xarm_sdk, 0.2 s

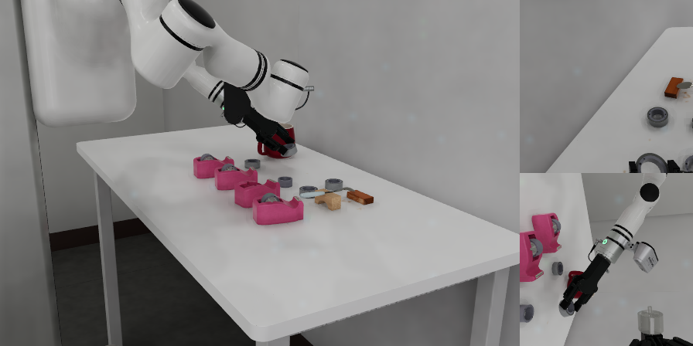R 389 -84 248, 45 88 -17, 8 15 98, 3. L 488 78 84, 62 -52 -59, -75 -62 -23, 41. Camera -184 -1149 440, 42 86 -29, 90 -44 0
right.set_servo_cartesian([388.6, -84.3, 248.4, 99.9, -0.1, 152.7])
right.set_gripper_position(42)
left.set_servo_cartesian([488.5, 78.4, 83.9, -158.4, -50.5, -67.4])
left.set_gripper_position(569)

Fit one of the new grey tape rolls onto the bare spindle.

right.set_servo_cartesian([388.8, -84.3, 248.4, 99.9, -0.1, 152.6])
right.set_gripper_position(0)
left.set_servo_cartesian([481.4, 78.3, 100.3, -145.2, -52.7, -84.6])
left.set_gripper_position(0)
